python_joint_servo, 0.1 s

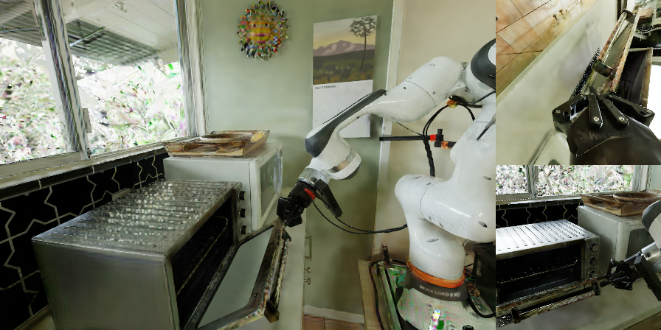R joints 24 -36 -40 -166 55 145 -26, 402 43 128, 43 67 -60, 33 50 80, 0. Camera 239 661 476, 37 -90 -22, -93 -37 -4
arm.servo_j([0.414, -0.629, -0.692, -2.901, 0.958, 2.537, -0.461])
arm.gripper.move(0.000)

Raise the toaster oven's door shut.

arm.servo_j([0.456, -0.624, -0.766, -2.903, 0.985, 2.513, -0.542])
